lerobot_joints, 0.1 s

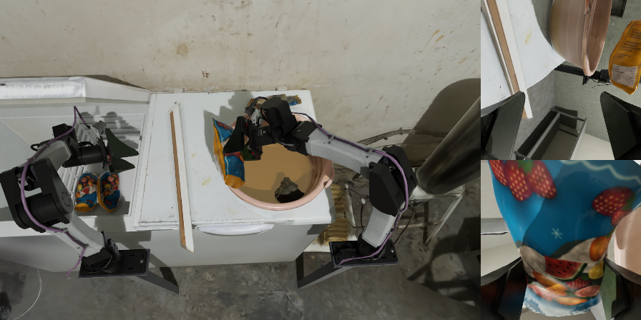R joints 43 105 81 -10 -35 57, 274 22 570, 10 88 -46, 15 -47 -87, 72. L joints 20 98 59 -43 66 -1, 308 349 497, 37 -84 -40, 4 -42 91, 86. Camera -172 21 1338, 48 -3 -88, -4 -100 1
{"right_j1.pos": 42.7, "right_j2.pos": 105.2, "right_j3.pos": 80.8, "right_j4.pos": -10.1, "right_j5.pos": -35.1, "right_j6.pos": 56.9, "right_grip.pos": 83, "left_j1.pos": 20.4, "left_j2.pos": 98.3, "left_j3.pos": 59.4, "left_j4.pos": -43.4, "left_j5.pos": 66.2, "left_j6.pos": -0.8, "left_grip.pos": 99}

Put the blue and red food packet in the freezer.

{"right_j1.pos": 46.6, "right_j2.pos": 107.2, "right_j3.pos": 77.5, "right_j4.pos": 11.3, "right_j5.pos": -29.7, "right_j6.pos": 70.8, "right_grip.pos": 38, "left_j1.pos": 17.9, "left_j2.pos": 93.8, "left_j3.pos": 54.9, "left_j4.pos": -33.5, "left_j5.pos": 74.4, "left_j6.pos": -14.1, "left_grip.pos": 100}
